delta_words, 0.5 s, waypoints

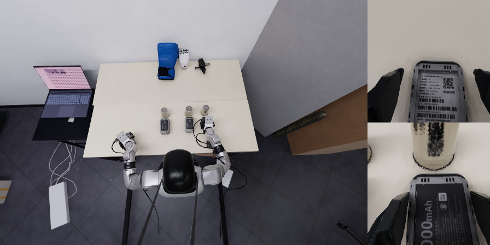R 160 984 384, -2 58 81, 100 0 2, 63. L -406 967 259, -54 58 61, 75 0 66, 73. Camera 1006, 0 94 35, 100 0 0

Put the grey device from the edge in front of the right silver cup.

R left 2 down 11 near 3 ccw 1 open 12 L right 2 down 24 cw 3 tipleft 1 close 1
